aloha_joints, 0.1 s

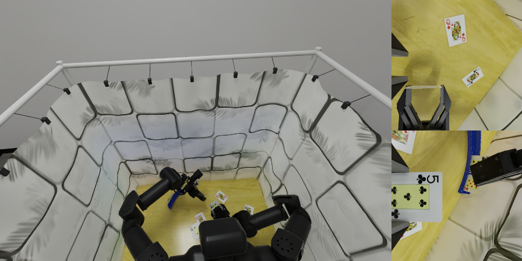R joints -66 -48 118 -134 -70 6 -75, 330 -63 137, 79 23 -57, 44 -86 26, 62. L joints -71 39 -74 -98 74 66 -30, 393 23 194, -22 -63 -74, -83 -28 48, 26. Camera -64 75 1297, 70 -4 -72, -9 -100 -3
[-1.231, 0.688, -1.288, -1.713, 1.289, 1.145, -0.530, 0.24, -1.159, -0.840, 2.063, -2.338, -1.229, 0.108, -1.301, 0.59]

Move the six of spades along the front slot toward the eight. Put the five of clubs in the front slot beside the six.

[-1.217, 0.629, -1.282, -1.679, 1.337, 1.163, -0.536, 0.26, -1.159, -0.840, 2.063, -2.338, -1.229, 0.108, -1.301, 0.54]
